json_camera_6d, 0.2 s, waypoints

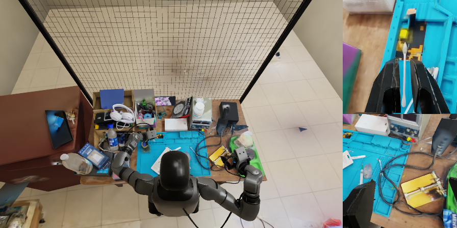R 297 209 908, -34 -32 88, 93 -28 25, 80. L -115 149 1184, 59 3 80, 24 95 -21, 11. Camera 1118, 2 -50 -86
{"right": {"position": [0.297, 0.209, 0.908], "rotation": [-0.168, -0.904, -0.394, 0.926, -0.282, 0.252], "gripper": 0.080}, "left": {"position": [-0.115, 0.149, 1.184], "rotation": [0.770, -0.315, -0.555, 0.237, 0.949, -0.209], "gripper": 0.011}}

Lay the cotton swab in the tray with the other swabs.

{"right": {"position": [0.297, 0.209, 0.908], "rotation": [-0.168, -0.904, -0.394, 0.926, -0.282, 0.252], "gripper": 0.080}, "left": {"position": [-0.120, 0.147, 1.178], "rotation": [0.783, -0.322, -0.532, 0.245, 0.946, -0.212], "gripper": 0.010}}
